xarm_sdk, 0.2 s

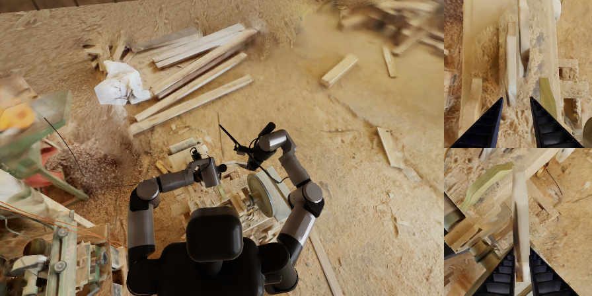R 504 -202 125, 12 41 -91, 95 -30 -1, 20. L 497 32 76, 47 18 -87, 37 -93 1, 40. Camera -117 -41 1228, 56 -3 -83, -8 -100 -2
right.set_servo_cartesian([504.2, -202.0, 125.2, -179.7, -25.1, 72.4])
right.set_gripper_position(164)
left.set_servo_cartesian([497.0, 32.3, 76.2, 179.6, -30.0, 22.1])
left.set_gripper_position(332)

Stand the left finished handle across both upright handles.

right.set_servo_cartesian([504.2, -202.0, 125.2, -179.8, -25.1, 72.5])
right.set_gripper_position(0)
left.set_servo_cartesian([499.2, 38.8, 74.1, 179.8, -30.0, 21.7])
left.set_gripper_position(333)
